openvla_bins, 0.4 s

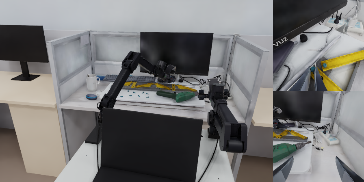R 456 5 1232, 20 -27 94, 98 -2 -22, 88. L 284 -80 1580, 73 27 63, 54 33 -77, 9. Camera 593, 1 -92 -39

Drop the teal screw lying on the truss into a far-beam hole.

128 128 128 128 128 128 255 129 136 132 128 128 128 0
